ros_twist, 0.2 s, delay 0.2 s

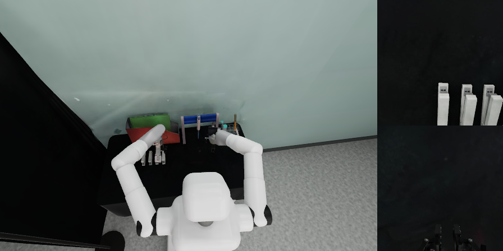R 529 -166 82, 0 -8 -100, -97 24 -1, 17. L 521 232 125, 1 1 -100, -2 100 1, 34. Camera -119 52 1247, 62 -3 -79, -7 -100 -2

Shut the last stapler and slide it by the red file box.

finished: true
